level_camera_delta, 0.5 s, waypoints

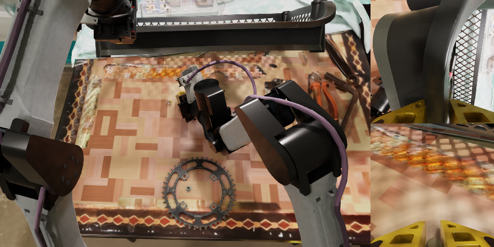R -31 693 473, -44 44 78, 87 0 49, 11. L -134 421 442, 0 90 43, 3 -43 90, 15. Camera 705, -4 88 48, 100 4 0

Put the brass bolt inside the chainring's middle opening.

R510475481496500498493 L500500500500500500493
